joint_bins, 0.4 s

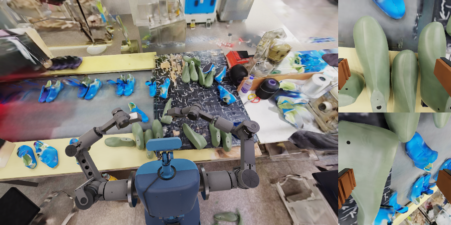R joints 35 74 -72 -77 -51 55, 514 -43 133, 29 61 -73, -8 78 62, 68. L joints -56 65 -85 -103 88 -68, 453 208 188, 29 -13 -95, 9 -98 17, 68. Camera -81 -20 1138, 53 -2 -85, -8 -100 -3

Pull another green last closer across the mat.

141 156 127 117 104 156 255 128 128 128 128 128 128 255
